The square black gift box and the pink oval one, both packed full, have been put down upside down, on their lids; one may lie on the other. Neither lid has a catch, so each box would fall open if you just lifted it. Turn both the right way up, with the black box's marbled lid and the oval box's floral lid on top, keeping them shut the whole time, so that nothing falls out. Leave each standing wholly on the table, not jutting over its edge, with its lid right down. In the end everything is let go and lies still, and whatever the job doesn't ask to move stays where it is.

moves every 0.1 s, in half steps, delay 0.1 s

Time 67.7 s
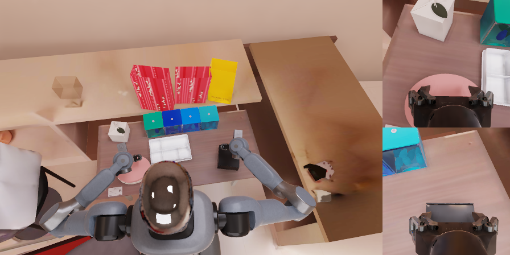C561 R563829399503594535599501488089e613746300 L414827380491594532596499528088e363760282

R515538558486500499500e492450595 L473544550485498497500e500488564
R519550549485500497500 L476556542483498498500
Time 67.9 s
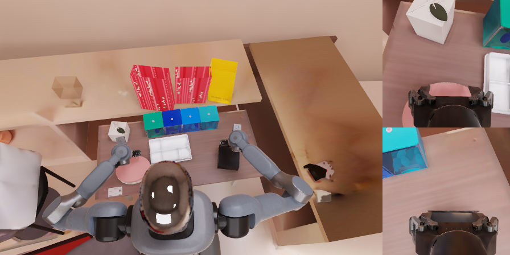C561 R564832405503595530599500489089e612743309 L412831385492596527596500528088e364760288

R511542531488502500500 L485544527487498498500
R509540516 L491542512e496488521
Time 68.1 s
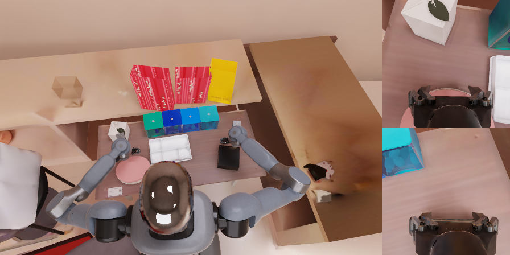C561 R564837408503597525599500488089e610740315 L410836388493597522596500529088e365760293

R503550505 L497552502e489482513
R495542484e500488512 L496536486
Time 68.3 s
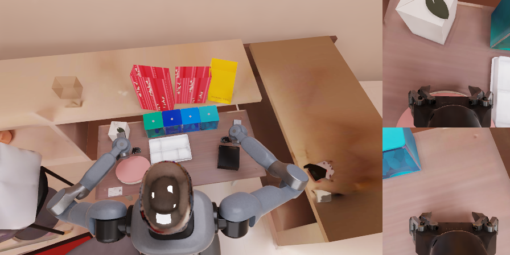C561 R565841409503597526599500488089e610740317 L410841389494597522596500529088e365759294

R495520471e511472503 L504514475
R497498471501494497500 L506502471500504500500e478470494
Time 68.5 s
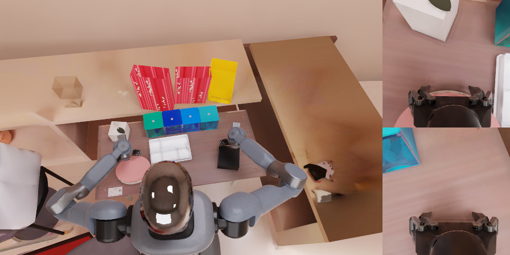C561 R565844406504597525599500487089e610739317 L410843387493597522596500530088e364757294

R488498470500492500500 L511502466500506500500e473462497
R481502446498486501500 L512502452500510500500
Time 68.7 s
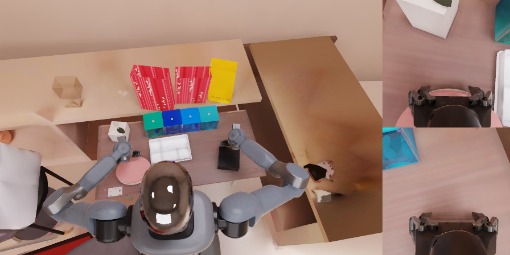C561 R564843404503597526599499490089e612737316 L411843384493597523596500528088e362754293

R479504427498482501500e525468472 L514502436499512498500
R482506437498486501500e520468482 L509504444497508499500
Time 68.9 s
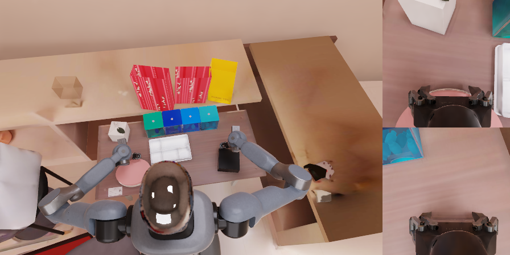C561 R563843398502597526600500495089e614735313 L412842379494597524597500525088e359751291

R484504440498486501500 L507504440497510499500e476462482
R484498436500484500500 L504502435498512501500e470450476
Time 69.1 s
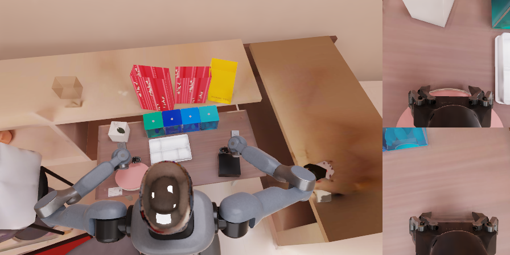C561 R562843393500597526600500500089e616732311 L412843374496597524598499522088e357748288

R487502441497486499500 L501500446498510501500
R486504439498486501500 L507500448499508498500
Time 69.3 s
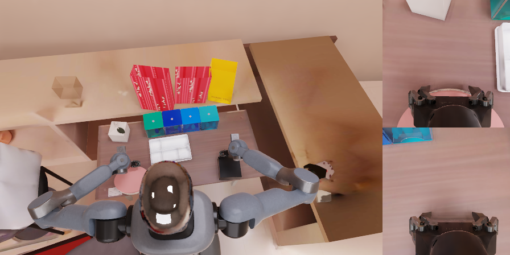C561 R561843387500597526600499504089e617730308 L412842369496597524598500518088e354743286

R489502433498484501500 L507502436498510501500
R491506436496488500500 L510504441496510500500
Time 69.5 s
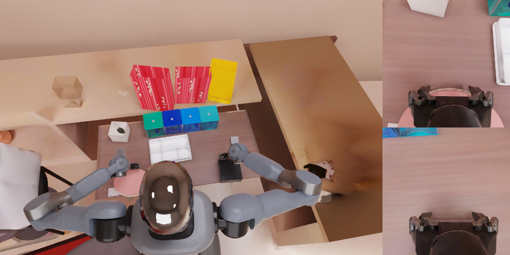C561 R561843382498596527600499510089e619728305 L412842364496597524599500516088e353741284

R490506455497490502500 L513504458497506499500
R494480481504490500500e510470490 L505480481503508501500
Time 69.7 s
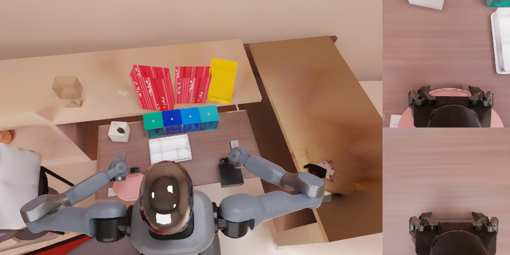C561 R560843378497597526599500513089e620726303 L413842361496597524599500514088e352738282

R498458492508488498500e511462487 L504458491506512503500
R494440501517480497500 L502442499514520508500
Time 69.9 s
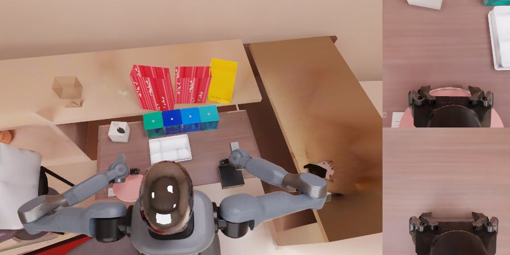C561 R560839377497596528599498517089e621723301 L413839359496596526599501510088e351735281

R494436501523474496500 L504438500520526511500
R492454486524472493500 L510456485521528513500
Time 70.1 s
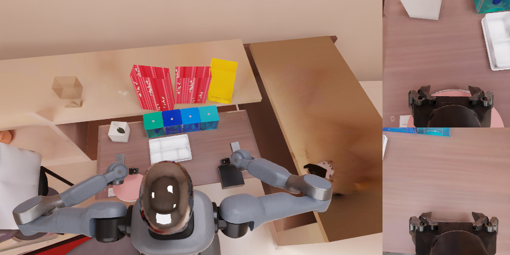C561 R561833378496593536597494525089e623718297 L412832361494594535600506501088e349731279

R492470482526472492500 L513474474521528513500
R492484463524472493500 L514484460520528514500
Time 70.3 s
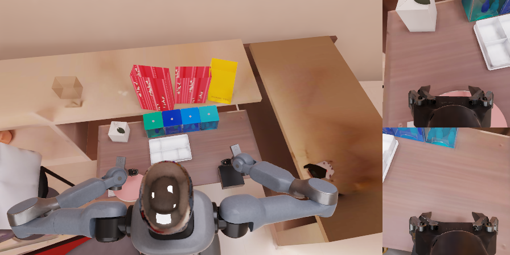C561 R561829378495589546593488534089e624715293 L413829359493590544599512492088e348726276

R496488454523474492500 L513486451519526517500
R499492445522476490500 L518490439516526516500
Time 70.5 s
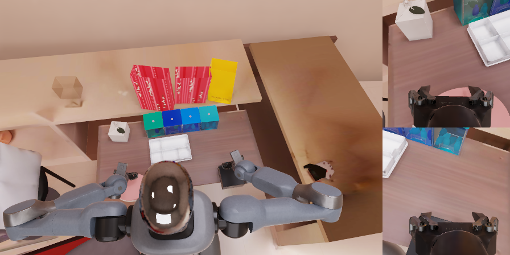C561 R561827375494584554589480542089e625711288 L413827355492585552597520484088e347722274

R498494441522476490500 L516492435517526518500
R500496436523476487500 L513496430518524520500
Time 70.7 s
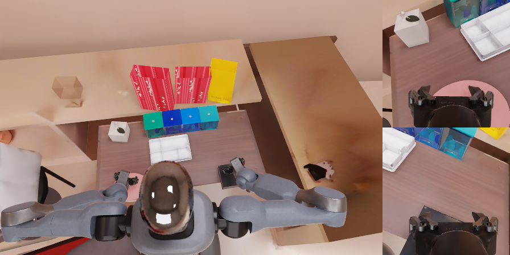C561 R561826370492579561584472547089e625708284 L414825350491580560593528476088e347720273

R502496435524478486500 L513500426516522521500
R502498435523478487500 L512500429516520521500
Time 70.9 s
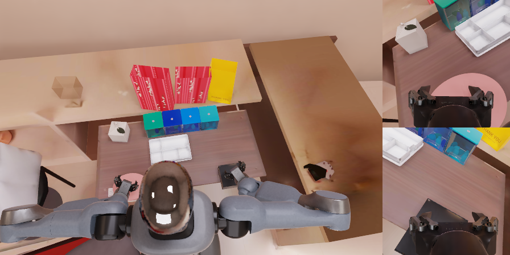C561 R562824364490573568577462551089e625705282 L415825344490574567588538471088e347720272

R505500437523480484500 L514500432516520521500
R508500442524482482500 L508502433516518523500
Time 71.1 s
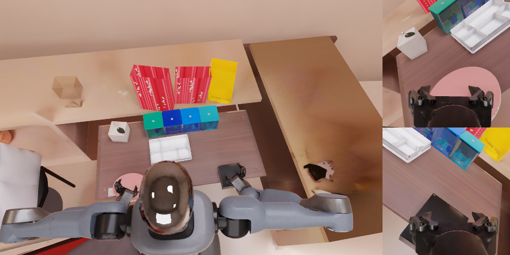C561 R562823359489566574571453552089e625704281 L416824338490568573582547468088e347723271

R507504443522482483500 L505504437517518525500
R505504444524484482500 L507506436518518527500
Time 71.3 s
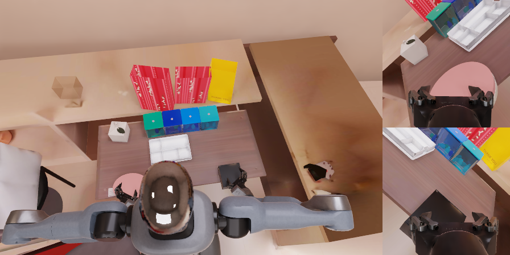C561 R563822354488559580564443552089e625705282 L417823332489561579575557467088e348727269

R507506440525484479500 L505506433519516528500
R505510437523484480500 L507510432517514529500
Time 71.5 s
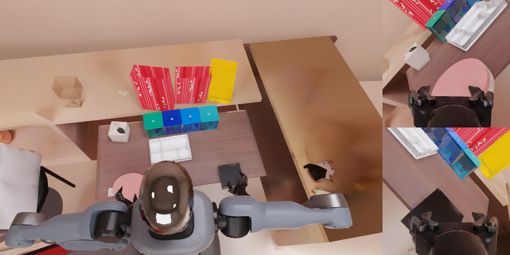C561 R563822349487551585556433549089e625708283 L418823326488553584567567468088e350732267

R509512439525486479500 L505514433517514529500e524548442
R508520445524488477500 L505518440517512529500e529540419
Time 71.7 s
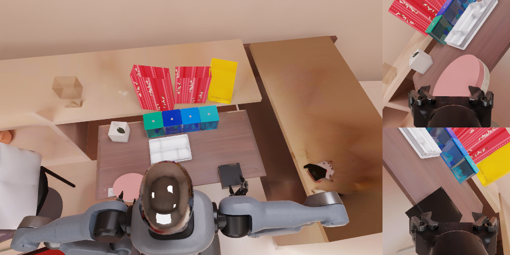C561 R564821343487543589548424544089e625714286 L419823321488545589558576470088e352737261

R506528450524488477500 L497526442516510532500
R503528466525488476500e485580495 L497528458518510531500
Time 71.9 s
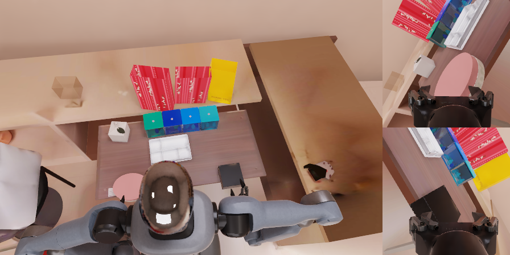C561 R565823339487536592540417538089e624722287 L420825315487537592548583473088e356741253

R504532475526488473500e483578475 L494532469519508533500
R505534488529492474500 L493536483520506535500
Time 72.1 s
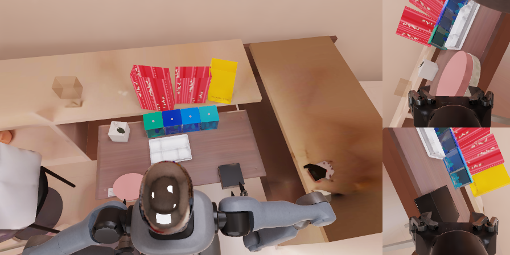C561 R565826337485528595530410531089e622730285 L420828313486528595538590478088e361746245

R503540494527494475500 L492540491517506534500
R506542499527496475500 L491542496517506534500
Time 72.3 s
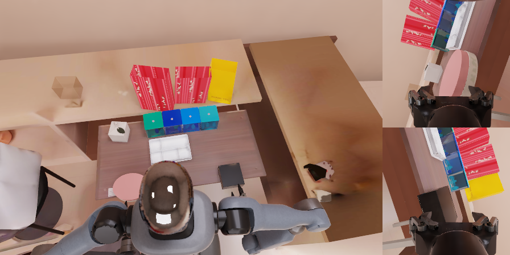C561 R564829337484518597522405522089e620738279 L420831313486520597526595484088e366750239

R508542498522498478500 L490540499515504530500e557538451
R508534498515500482500 L491534496510500522500
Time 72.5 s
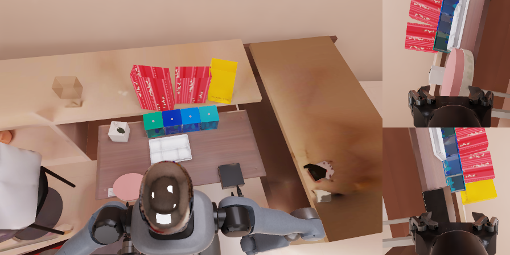C561 R564833337484511598514402514089e617744273 L419835313486512598516598491088e371754235

R507526500513500486500 L491530496507500517500
R504520502512500489500 L497522502508500514500
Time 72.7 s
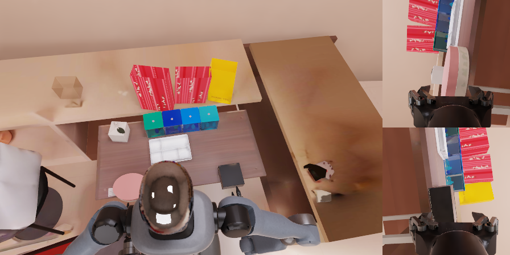C561 R565836337484508598509401509089e615748269 L419838312485509599510599493088e375757232

R502518503509500492500 L495516507507500512500e538514469
R501516502506500494500 L496514505505500509500e534508467
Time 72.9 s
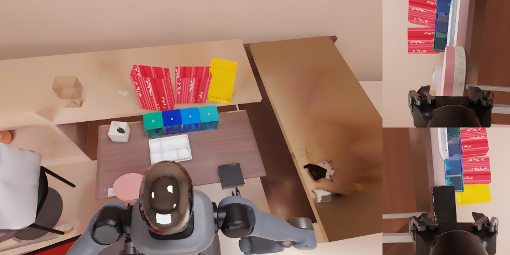C561 R565837337484505599506400506089e613751267 L419839314486504599506600496088e379759230

R501512502506500494500e482518464 L491516496502498508500
R500510500506500494500e480518461 L496514498502500508500
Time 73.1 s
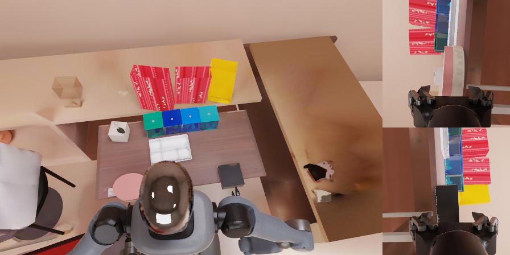C561 R565838338483502599504400503089e611753264 L418841314485504599504600497088e381760228

R505514497504502495500 L498510501504500507500
R502514499504502495500 L498510504504500507500e537508472
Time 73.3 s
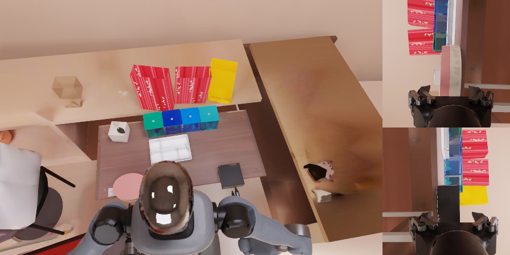C561 R565840338484501599502400502089e609754261 L418842314485502599501600498088e384761227

R498508501 L499506503e539500464
R498502504e488508475 L490506494
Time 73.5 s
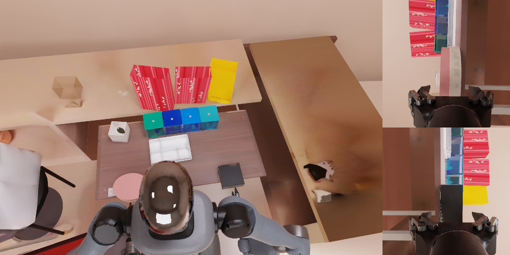C561 R565841338485501599501400501089e608756260 L418843315485500599500600500088e386762225

Re491502475 L495502496
R503502498
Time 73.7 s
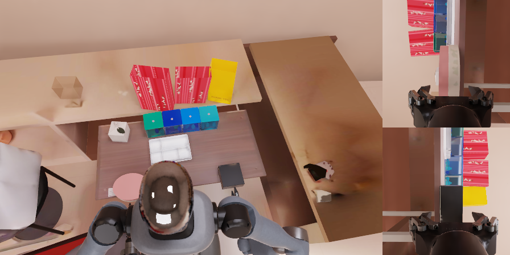C561 R565841338485500599500400500089e608756258 L418843315485501599499600499088e387761223

hold
hold
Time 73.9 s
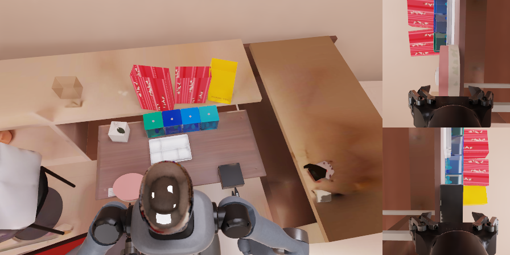C561 R565841338485500599501400500089e607756258 L418843314485501599499600499088e387761223

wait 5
R500500521 L500500523
R499500542 L497500548
R497494555 L495494563e515510498
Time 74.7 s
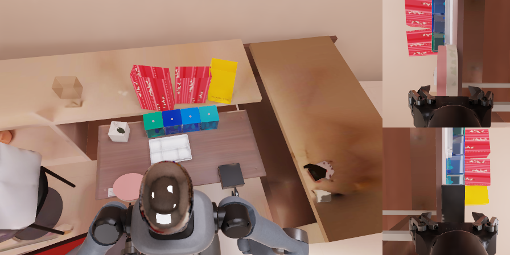C561 R565842341485501599501400501089e607756259 L418844318485502599499600498088e388762224

R496492553e491506489 L494492561e522510490
R497494539e490506478 L491496537
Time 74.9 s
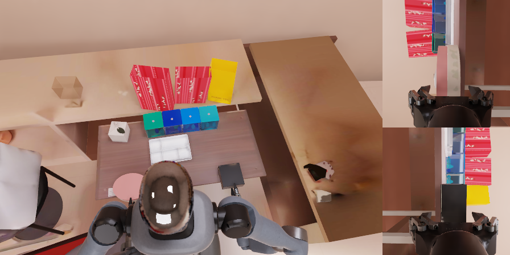C561 R564841347484501599500400501089e607757258 L417844324485501599499600499088e389763223

R501494522 L495496524
R498498508502500499460 L500496516503500501460
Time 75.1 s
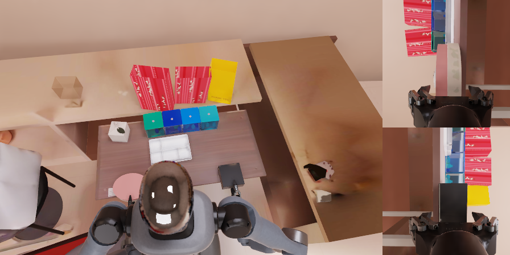C561 R565841349485501599500400501089e606757257 L417844326485502599499600498088e389763223

R498496504502500499460 L500494512503500501460e512502493
R499498503502500499460 L500496504502500499460e513500490
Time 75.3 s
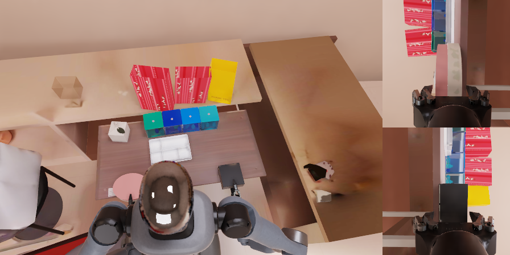C561 R564841349485500599500400500059e606757257 L417843328485500599498600500058e390763223

R499496503503500501460 L497500499500500500460
R499500503500500500460 L499500498500500500460
